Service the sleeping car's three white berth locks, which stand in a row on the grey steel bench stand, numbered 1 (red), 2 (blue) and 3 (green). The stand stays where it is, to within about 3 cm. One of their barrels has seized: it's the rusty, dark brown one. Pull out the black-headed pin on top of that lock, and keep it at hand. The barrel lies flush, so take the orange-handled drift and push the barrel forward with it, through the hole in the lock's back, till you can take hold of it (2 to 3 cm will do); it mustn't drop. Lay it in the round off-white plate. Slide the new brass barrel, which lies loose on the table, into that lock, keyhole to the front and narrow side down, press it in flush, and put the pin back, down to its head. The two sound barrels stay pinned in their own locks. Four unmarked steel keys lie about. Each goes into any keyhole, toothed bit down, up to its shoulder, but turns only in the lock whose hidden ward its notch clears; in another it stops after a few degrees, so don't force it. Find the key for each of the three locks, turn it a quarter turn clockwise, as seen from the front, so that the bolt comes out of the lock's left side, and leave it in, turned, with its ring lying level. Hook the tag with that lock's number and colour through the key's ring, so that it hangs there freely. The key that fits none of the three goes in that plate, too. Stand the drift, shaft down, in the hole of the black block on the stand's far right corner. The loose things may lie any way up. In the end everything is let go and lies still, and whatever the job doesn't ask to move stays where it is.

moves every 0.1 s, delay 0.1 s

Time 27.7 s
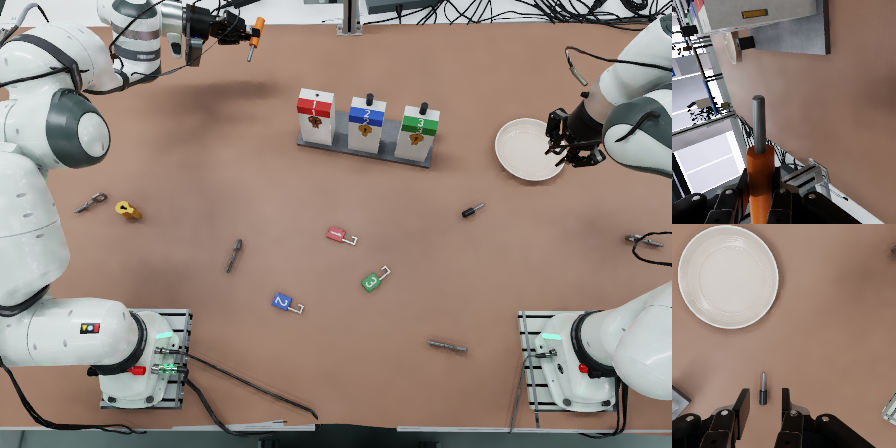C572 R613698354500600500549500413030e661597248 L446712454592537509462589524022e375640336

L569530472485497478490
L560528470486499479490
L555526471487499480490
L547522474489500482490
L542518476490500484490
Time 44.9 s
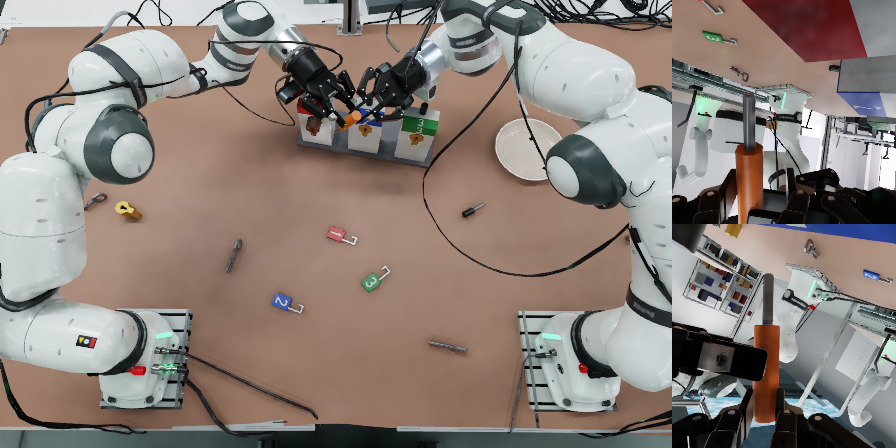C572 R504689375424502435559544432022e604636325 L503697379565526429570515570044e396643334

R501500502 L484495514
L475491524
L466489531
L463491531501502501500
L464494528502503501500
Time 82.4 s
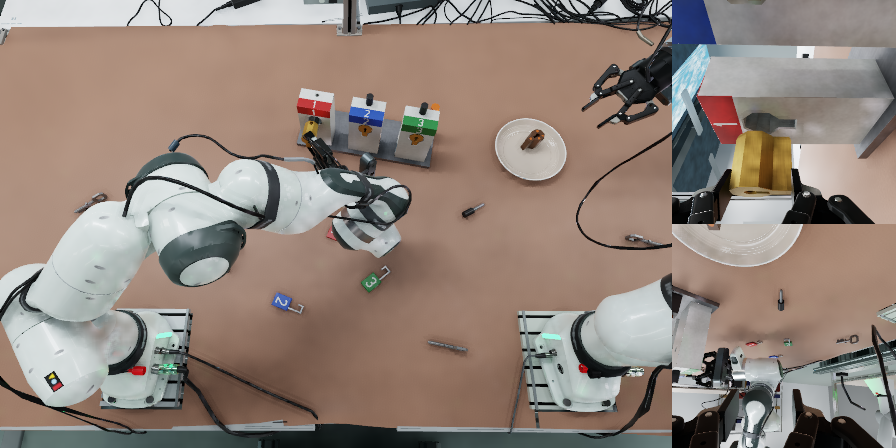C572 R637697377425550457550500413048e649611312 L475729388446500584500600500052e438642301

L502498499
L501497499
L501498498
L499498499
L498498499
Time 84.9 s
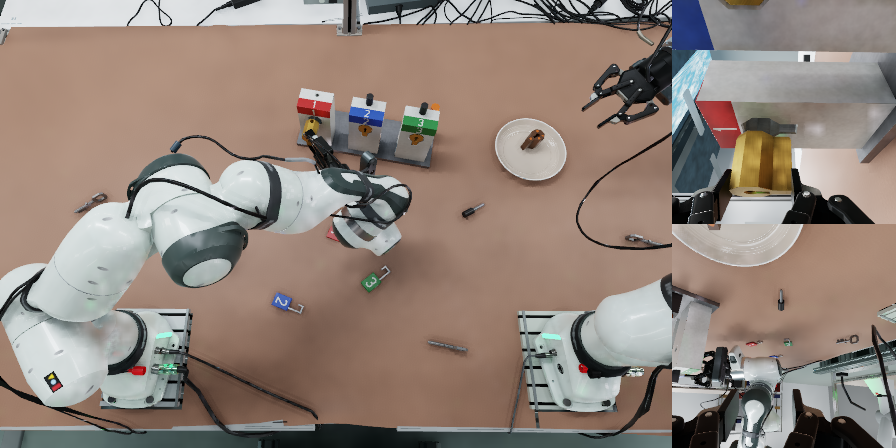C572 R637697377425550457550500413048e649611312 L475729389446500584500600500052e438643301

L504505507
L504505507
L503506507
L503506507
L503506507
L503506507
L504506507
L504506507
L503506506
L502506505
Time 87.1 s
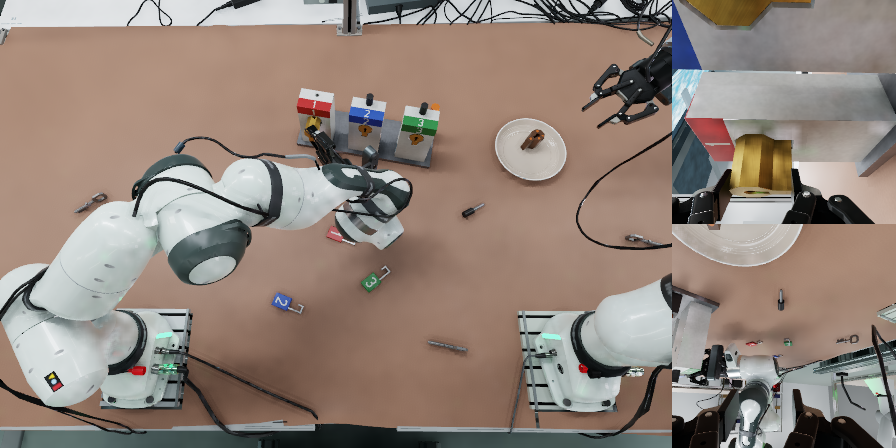C572 R637697377424550457549500413048e649611312 L477730393446500584501600500052e439646303

L501501509
L501500508
L501500509
L502500509
L501500508
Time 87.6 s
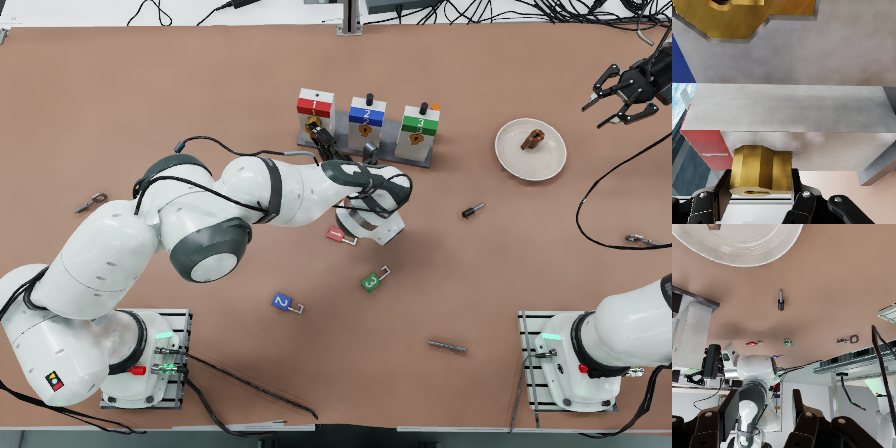C572 R637697377424550457549500413048e649611312 L477730396445500584501600500052e438647304

L501500507
L501500506
L501500504
L500500503
L500500502
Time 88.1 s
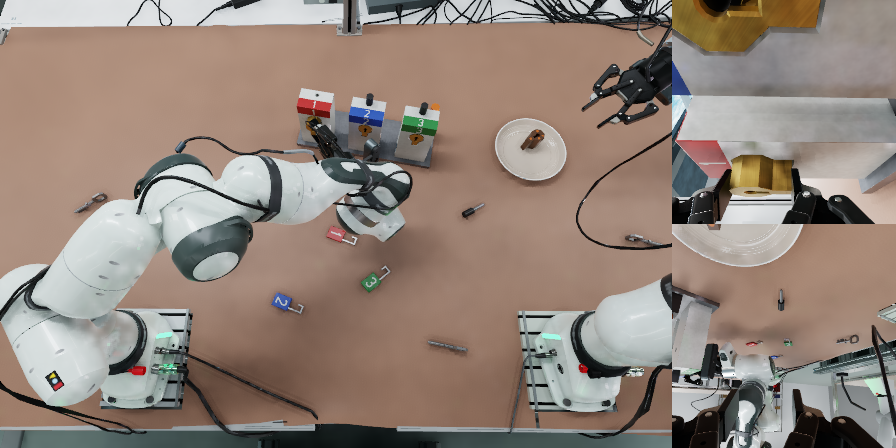C572 R637697377424550457549500413048e649611312 L478730397445501584501600500052e438648304

hold
L500500501501500500514
L500500501501500500509
L500500500501500500509
L500500499501500500505
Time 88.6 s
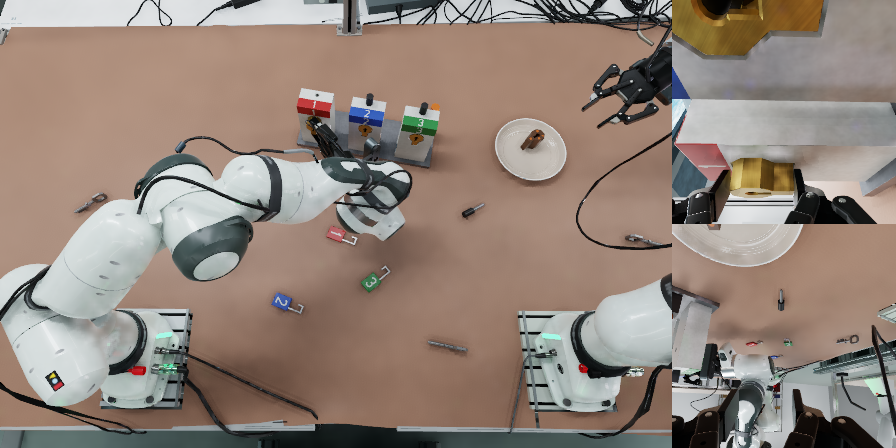C572 R637697377424550457549500413048e649611312 L478730398445500584501600501060e439648304

L501503497
L501504495
L501504495
L500503497
L498502498
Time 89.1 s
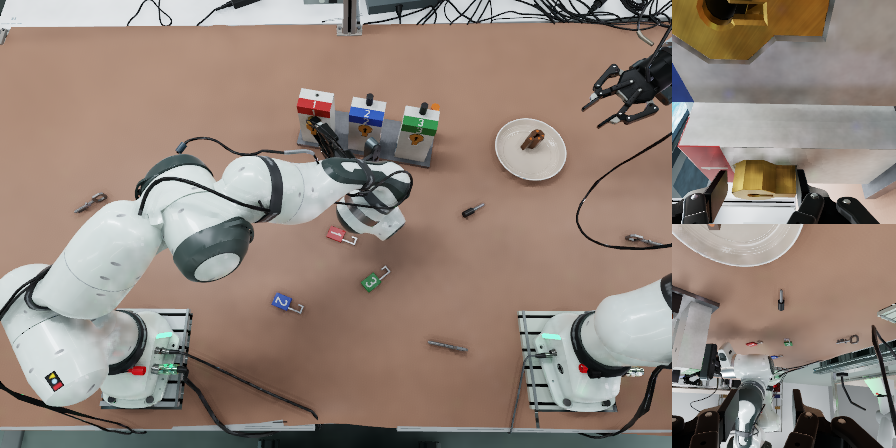C572 R637697377424550457549500413048e649611312 L478730398446500584501600501062e439648304

L497501499
L497501500
L497500500
L497500496
L497500493
L496499492
L496499489
L495499487
L494499487
L493498485
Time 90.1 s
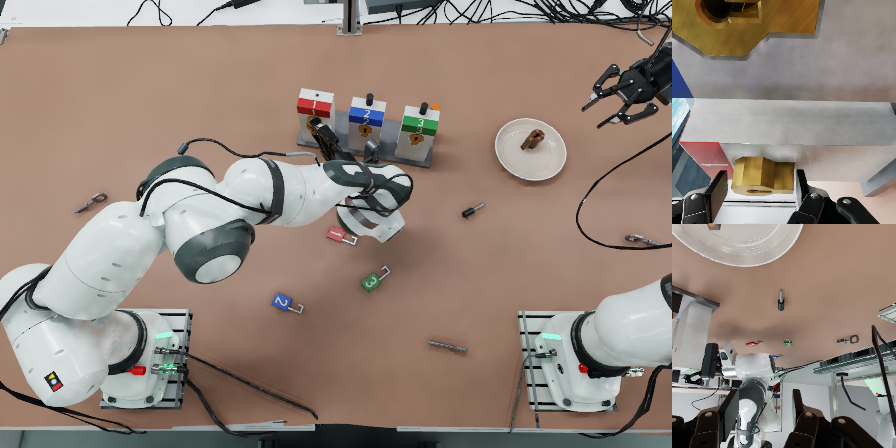C572 R637697377424550457549500413048e649611312 L478730397446498584500600502062e439648303

L492497484
L492497485
L492496484
L491494483498499499500
L491493484498499498500
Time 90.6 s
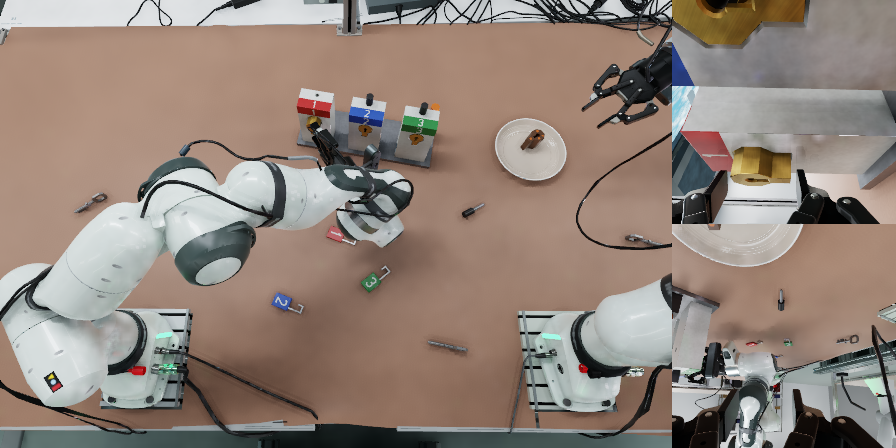C572 R637697377424550457549500413048e649611312 L478731395446497584500600503062e440648303

L492493486497499498460
L492494488497499498460
L492494490498499498460
L492495491498499499468
L492495492498499499484
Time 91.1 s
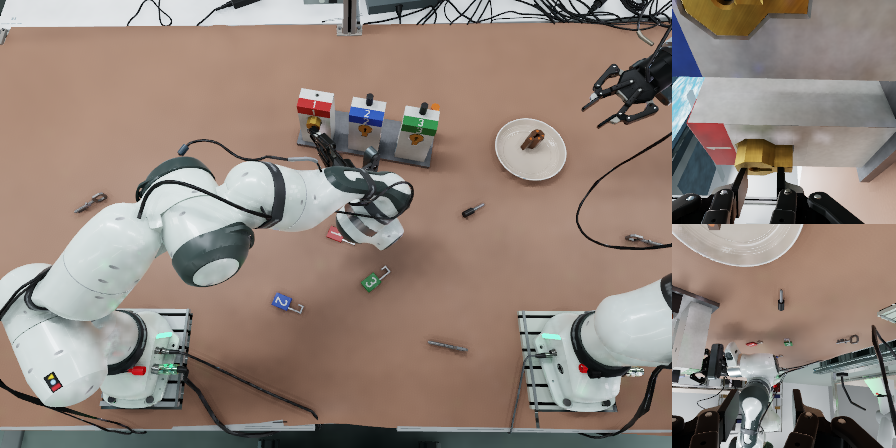C572 R637697377424550457549500413048e649611312 L478730393446498584500600503025e439647302

L494496493498499499492
L496496495
L498499497
L499501500
L499504501
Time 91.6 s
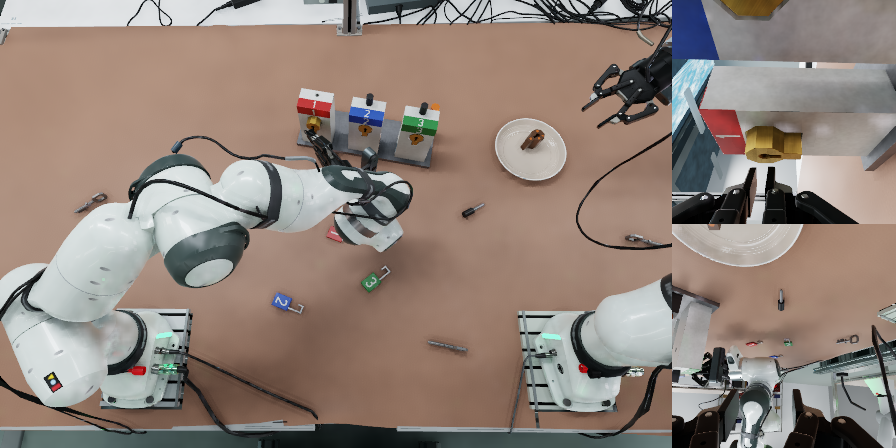C572 R637697377424550457549500413048e649611312 L476728391446499584501600501013e438643301

L499505502
L500504503
L501504503
L502503505
L503503508
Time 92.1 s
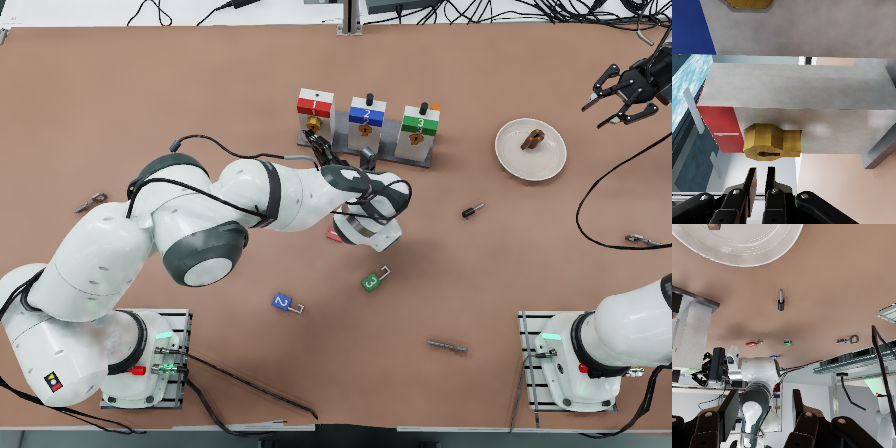C572 R637697377424550457549500413048e649611312 L475728391445500584501600501013e438643302

L504502509
L505501511
L507500512
L508499513
L510499514
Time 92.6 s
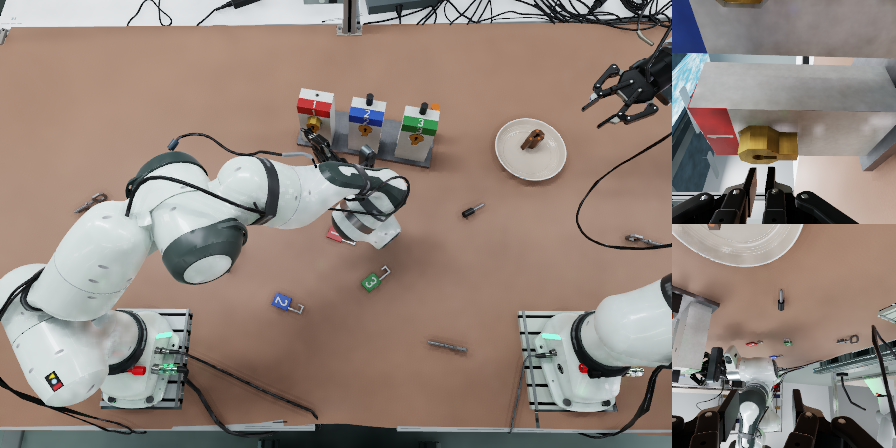C572 R637697377424550457549500413048e649611312 L474729392445501583502600500013e438643303

L510500515
L510500515
L511501517
L511501518501501503500
L511501518501501503500
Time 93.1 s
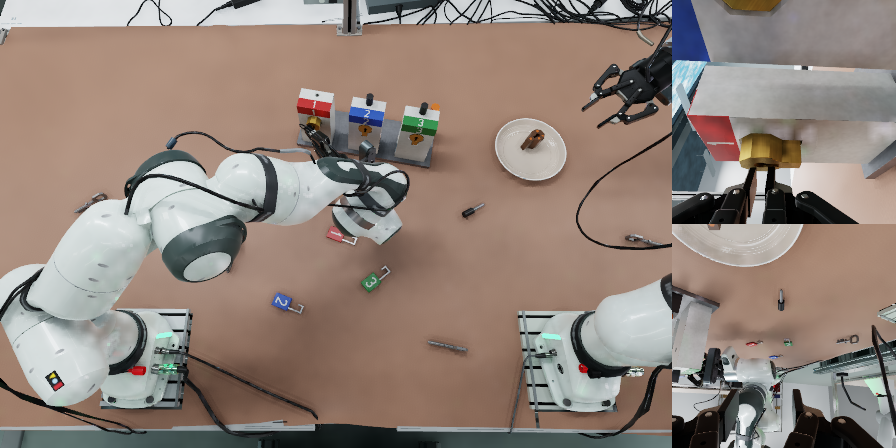C572 R637697377424550457549500413048e649611312 L475729394444502583504600500013e437643303

L511501516501502503500
L511501514501502503500
L511501513501502504500
L511500512501502504500
L511500512501502504500
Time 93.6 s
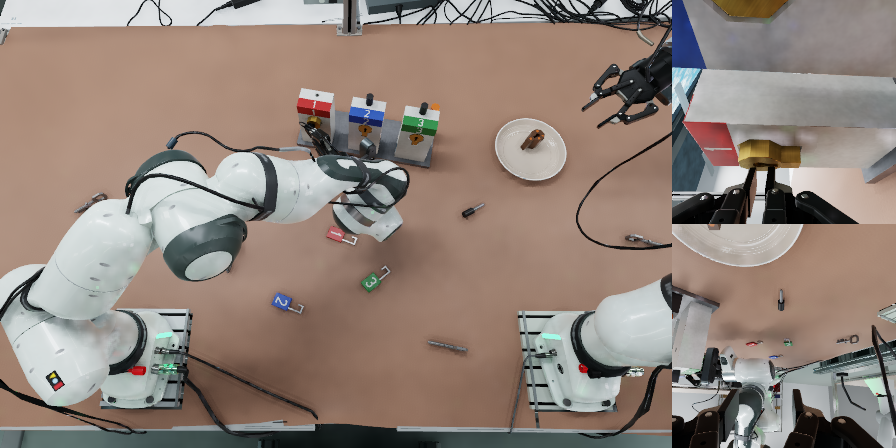C572 R637697377424550457549500413048e649611312 L475729396444503583504600499013e437644304

L510500511502502503500
L509500508502502502500
L506499504
L505498500
L503496500
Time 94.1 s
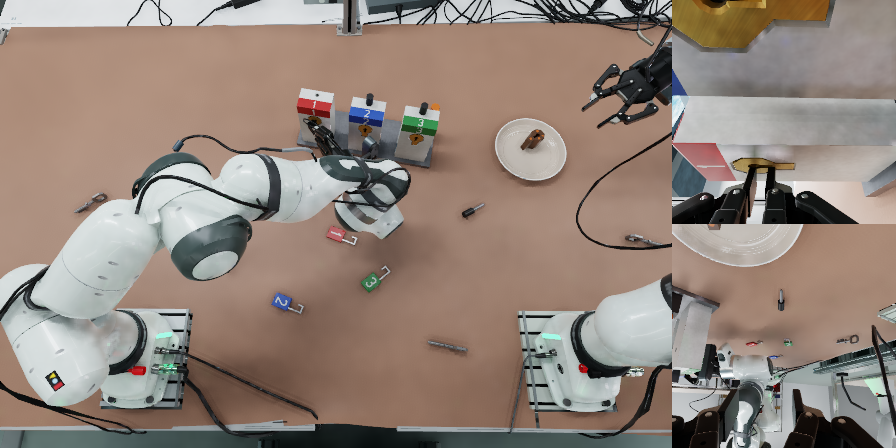C572 R637697377424550457549500413048e649611312 L477730399445501584501600500013e438647304

L500500500500500500500
L500500500
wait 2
R491503497501500497506 L498500490
R481506495503500495506 L495499479
R466507494506500488506 L488499465502496497539
R455505493509499483500 L480498451505492494539
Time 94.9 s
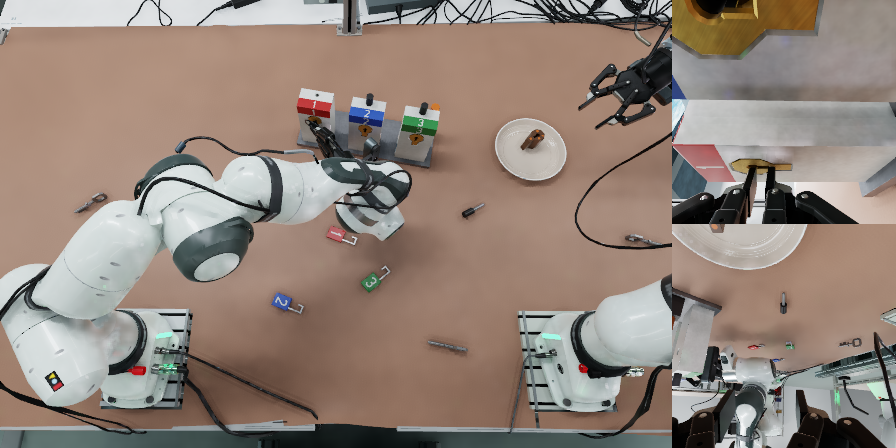C572 R634698378425552459549501413054e647609309 L478731398446500584501600500013e439648304

R441503490513499476500 L466496446510484488539
R432500487515499471500 L457494448513478484525
R425500481518499467500 L447491454516473480512
R421502475519499466500 L441490460517470477500
R424509465520499465500 L434489464518469476500
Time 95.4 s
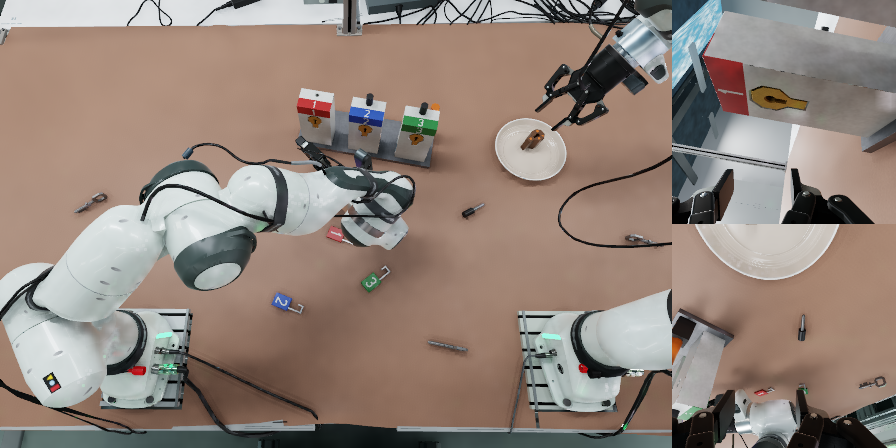C572 R610701378447580470548499412054e638598291 L468730384431498572514598516052e440647302

R429515458520499466500 L429488467518468475500
R441526450521499466500 L421485469518468475500
R449534446521499466500 L416483469519467475500
R463541444520499467500 L409480468519468476500
R472544444518499469500 L405480466519469476500
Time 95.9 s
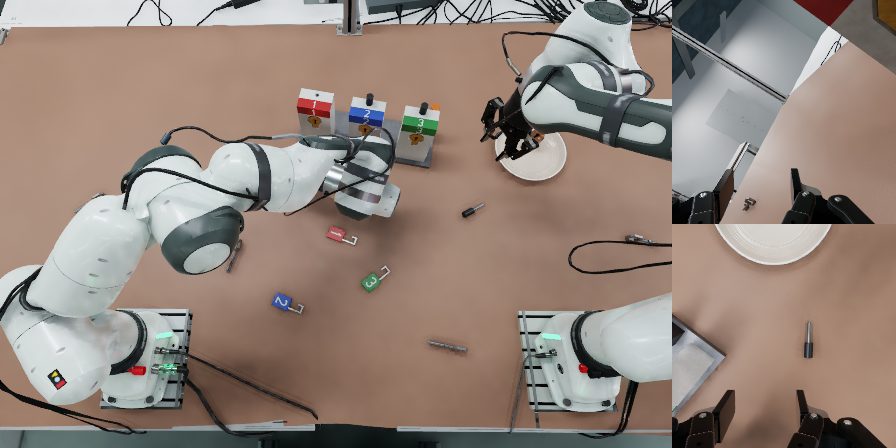C572 R582709362490599494548499412054e634593267 L445729377410508542530583547052e434642306

R484544452517499472500 L401481465519470476500
R492543460515499474500 L398481463519469476500
R499542471513499478500 L396481462519469476500
R501542480510499481500 L395482461520469476500
R503541492506499488500 L396484459520469476500
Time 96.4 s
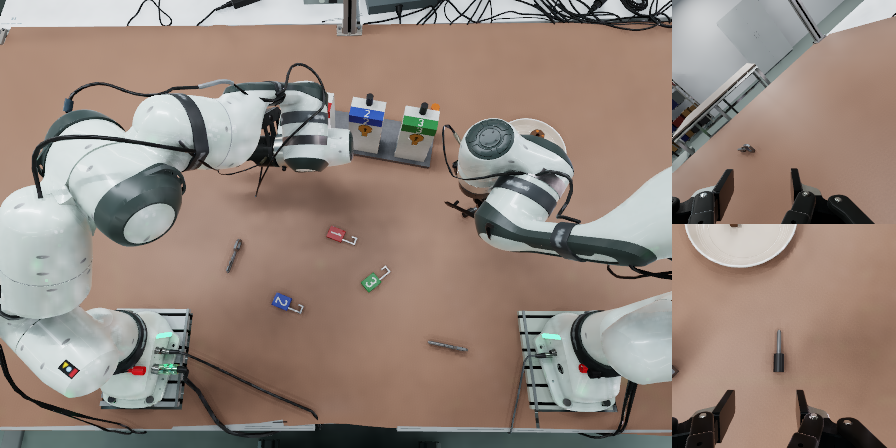C572 R576725342527595516548501413054e628593262 L413725375405530511528560575052e415623310

R505540500502499493500 L398486457520468476500
R505534508500499496500 L403489456520468476500
R506529512 L407492456520467476500
R503519512 L413496456521467476500
R500511511 L419499456521467476500
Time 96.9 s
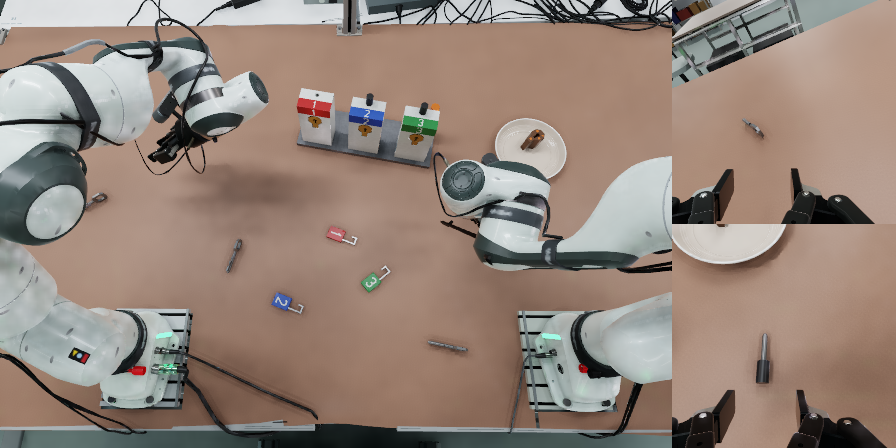C572 R579738339535592520549500413054e624594270 L376722374418556489510534594052e392604300

R498505510 L427503457521466476500
R497502511 L434506458520466476500
R497501511 L445509460519467476500
R497501511 L454512462519468477500
R497501510 L467515465517470478500
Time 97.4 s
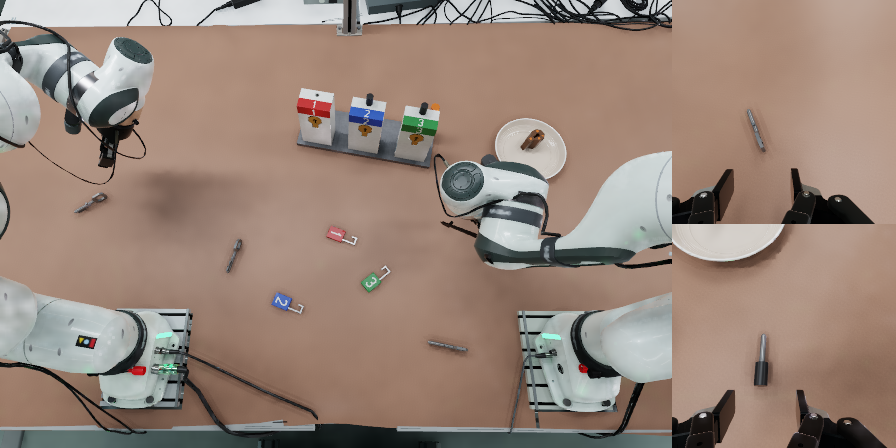C572 R580739339535592520549500413054e623594273 L345723370444580480480510598052e376596288

R497502508 L476516467515473479500
R497502505 L484519469513476481500
R499502502 L488521471512478482500
L494527471509483486500
R501499499 L499531472506487489500
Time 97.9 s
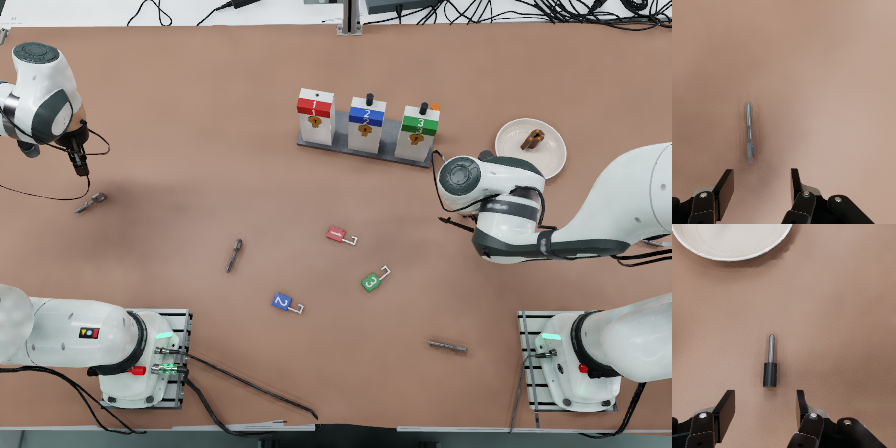C572 R579740342534592519550500413054e623595275 L330729367467593484455499589052e370595283

R502498499 L506531473503491492500
R502497499 L510531476500493494500
R502497499 L512524480499494495500
R501497499 L513517482499494496500
R501497499 L513511483499494496500
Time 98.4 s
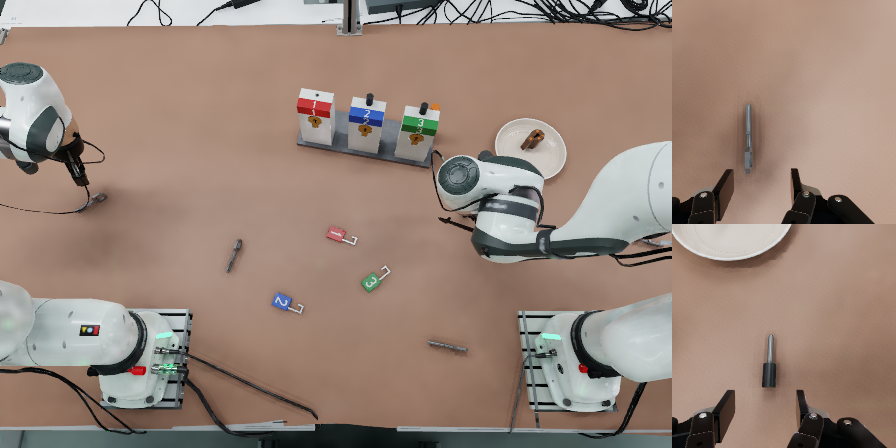C572 R579741341535592519549499413054e622595276 L327737364472595487451498587052e368595285

R500497499 L513507483500494496500
R500497499 L513505484500494496500
R500497499 L513505483500494496500
R500497499 L511504484500495496500
R500498499 L509502487500496497500
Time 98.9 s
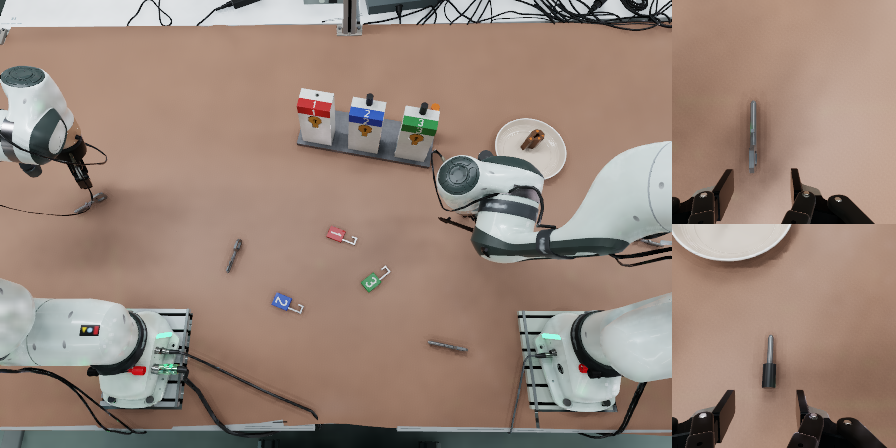C572 R579740342535592519549499413054e622595276 L328739362474596485449499586052e368596286

R500498499 L506499492
L504496496
R501500498 L503495499
R501501498 L502495500
R501501498 L501497500
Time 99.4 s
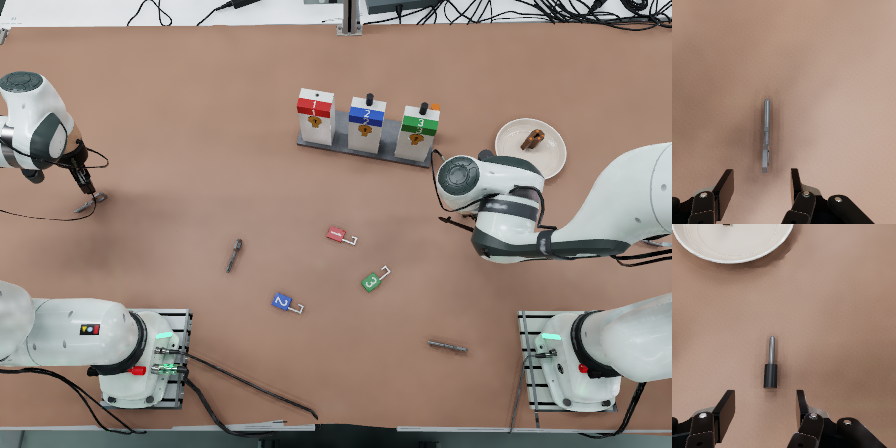C572 R579740342535592520550500413054e623595275 L330739360477596485446500584052e368595285

R501501498
R501501498
R501501498
R501501498
hold
hold
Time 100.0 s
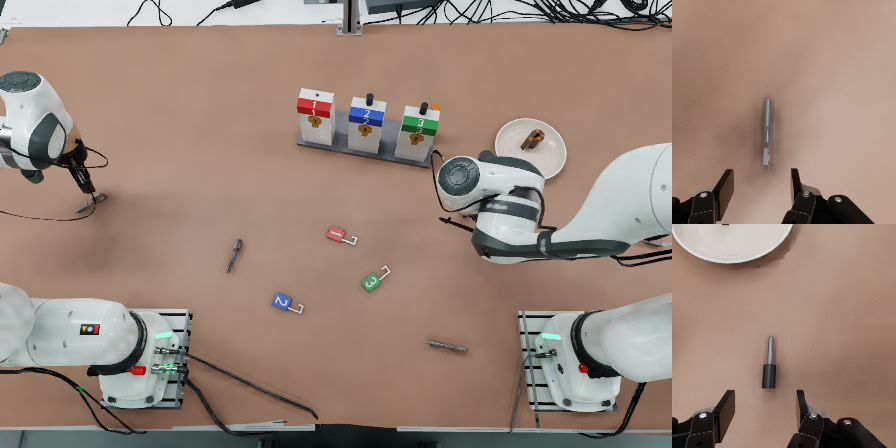C572 R579740341535591520550499413054e623595275 L330739360477596486446500584052e368595284

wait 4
L499501501
L499501502
R502510502 L499501502
R505519504500501501500 L499501502
R507530507 L499501502
R509539510 L499501502
R507544510 L499501502
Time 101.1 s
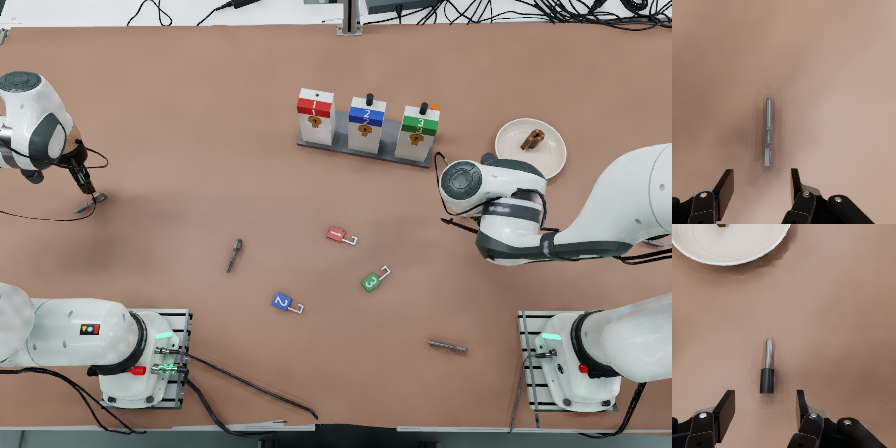C572 R581742342535591521549501413054e622595276 L330739359477596485446500584052e368595284

R505545509497501501500 L499501502
R502540508497501501500 L499501502
R500534509 L499500502
R497526510
R496521510
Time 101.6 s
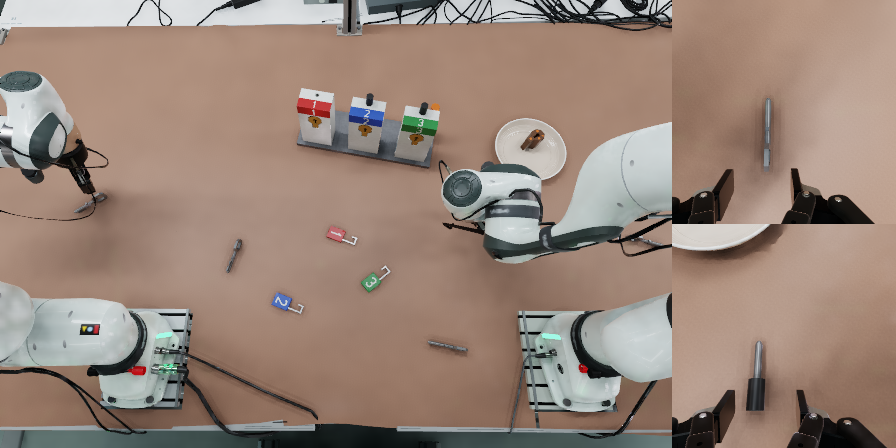C572 R585753342536591520548500412054e620598286 L330739360477596485446500584052e368595284

R495517510
R496515510
R496514509
R496513509
R496513509
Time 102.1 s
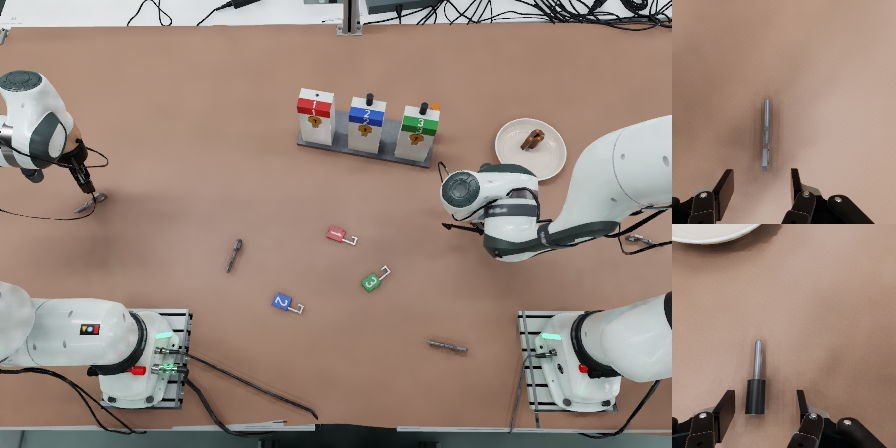C572 R585756342536591520548500412054e619599289 L330739360477596485446500584052e368595285

R496512509
R496512508
R496511508
R495511508
R496511507
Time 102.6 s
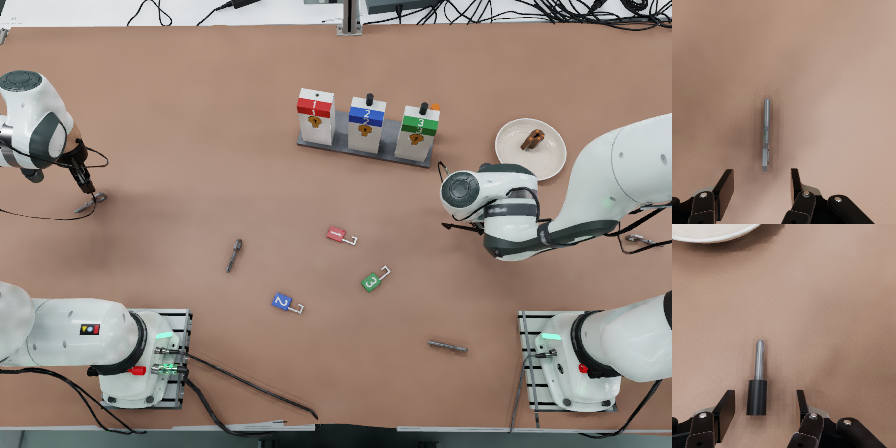C572 R584756343535591520548501412054e619600290 L330739360477596485446500584052e368595285

R498509505
R499506502
hold
R499498499
R500496499
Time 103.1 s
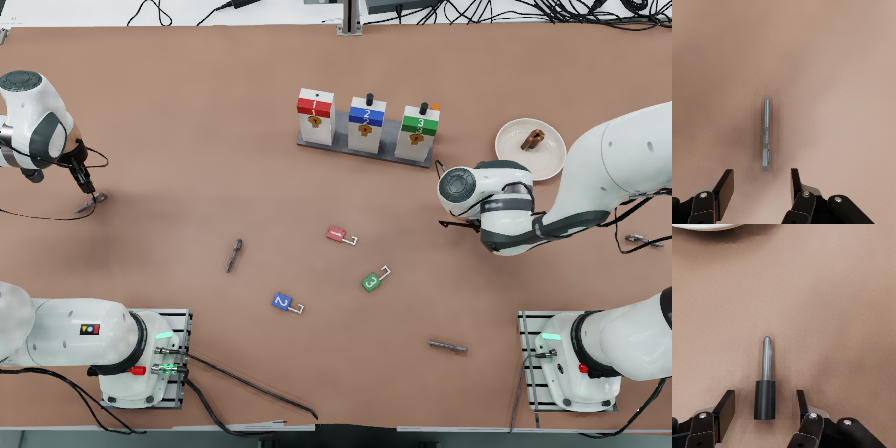C572 R584760345535592518548499412054e618602295 L330739360477596485446500584052e368595285

R500495499
R500495499
R500496499
R501496499
R502496499
R502496499
R502497499
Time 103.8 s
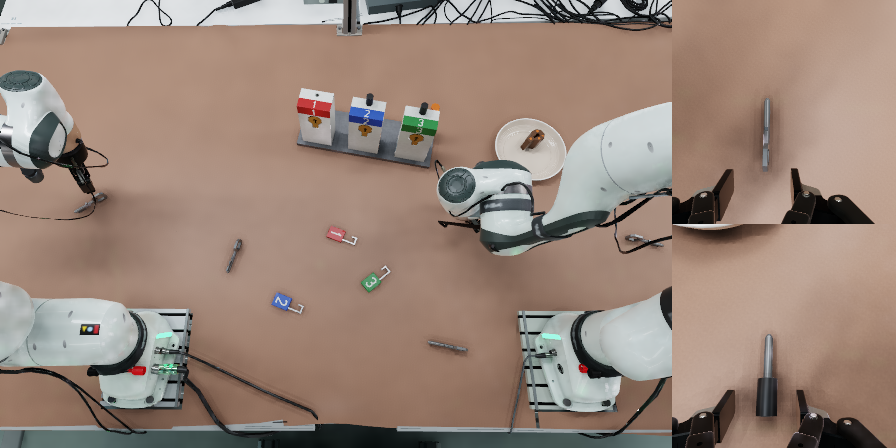C572 R583760345534592519548500412054e618602295 L330739360477596485446500584052e368595285

R503498498
R503499497
R503500497
R502500497
hold
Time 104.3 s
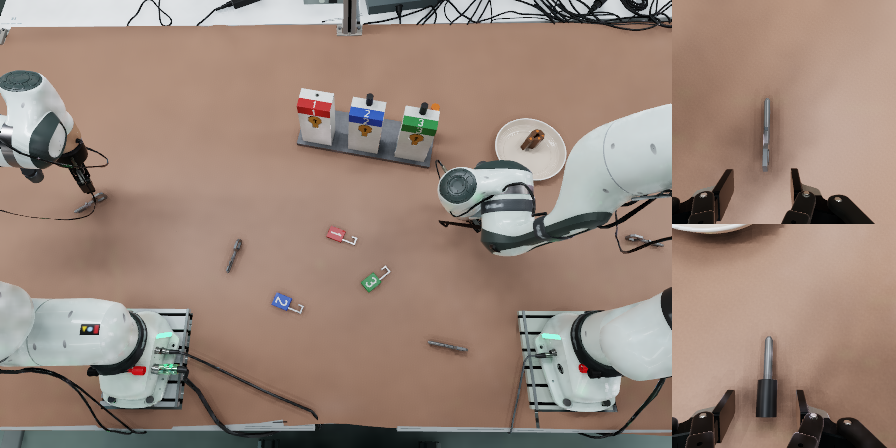C572 R583759345535592519548500412054e618602294 L330739360477596485446500584052e368595285

hold
hold
hold
R500500500500500500460
R500500500500500500460
R500500500500500500460
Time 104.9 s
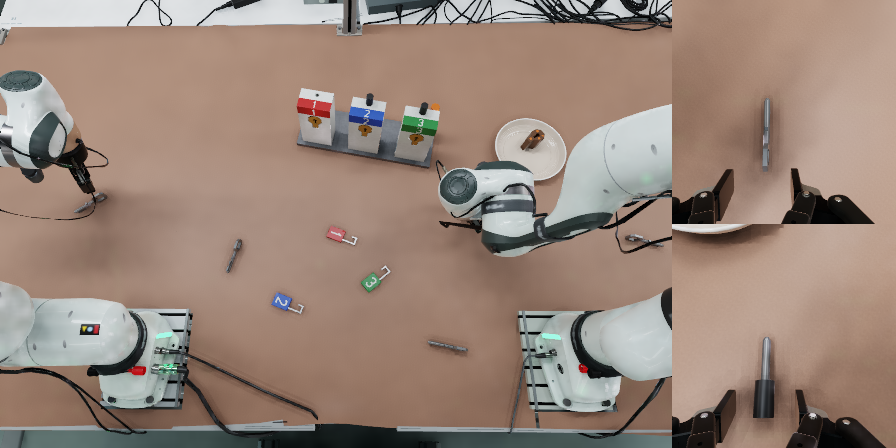C572 R584759345535592519548500412045e619601294 L330739360477596485446500584052e368595285

R500500500500500500463
R500500500500500500478
R500500500500500500483
R500500500500500500483
R500500500500500500483
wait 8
R500490500
R500479500
R501466500
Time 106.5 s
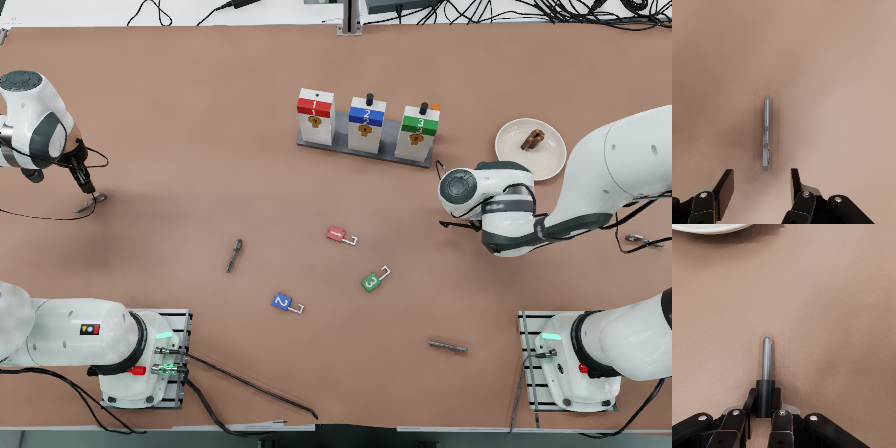C572 R584758345535592519548500412017e619601292 L330739360477596485446500584052e368595285

R501457498
R497441497496499507490
R494430496493499513490
R486419502491499520490
R480413509491499524490
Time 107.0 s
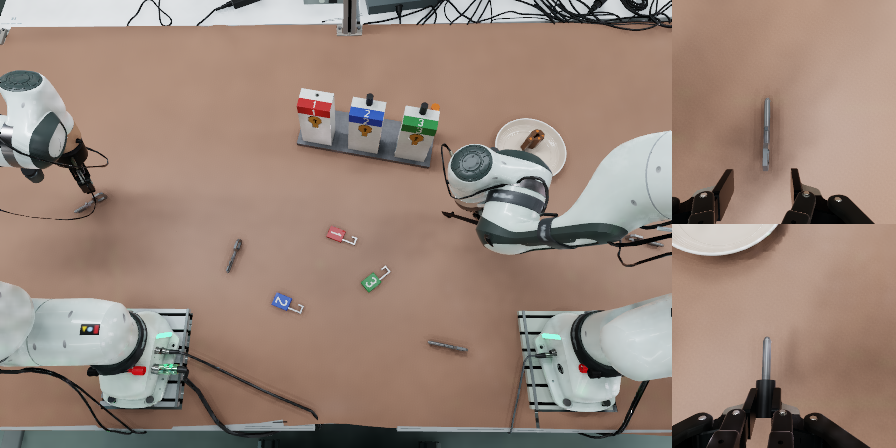C572 R580741344528595513544499410017e624595277 L330739360477596485446500584052e368595285

R470414516491499526490
R460419520491499526490
R447427527490500525490
R438434533489500524490
R431443540488499523490
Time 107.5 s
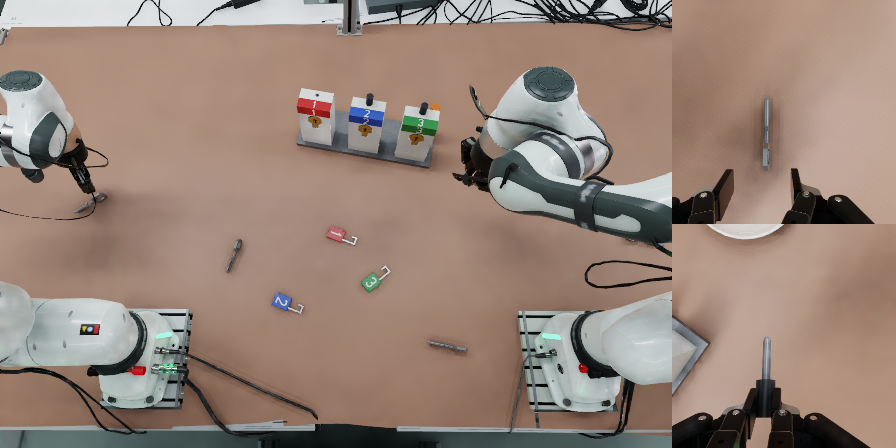C572 R569710348496600503541505409017e633593257 L330739360477596485446500584052e368595285

R427450547488499523490
R423459554488499522490
R420466559488499522490
R418474563488499521490
R417478566488498521490
